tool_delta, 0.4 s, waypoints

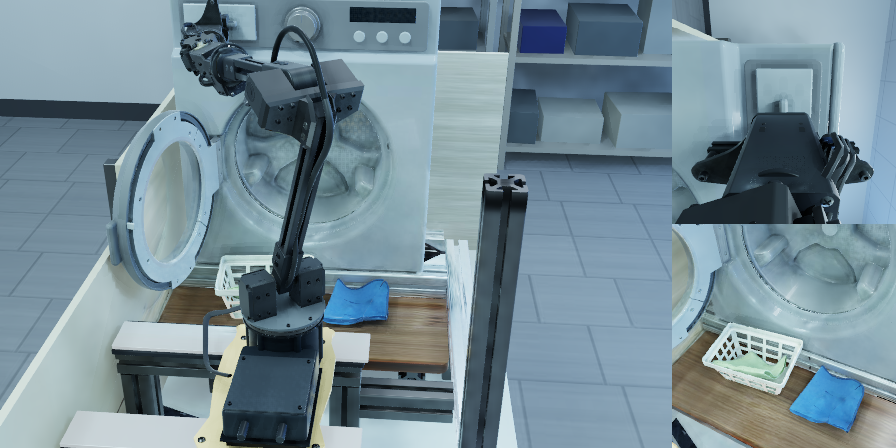R -164 310 1147, -6 1 100, 0 -100 1, 7. Camera 741, 0 48 88, 100 0 0

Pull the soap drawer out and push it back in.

R510500439500500500493
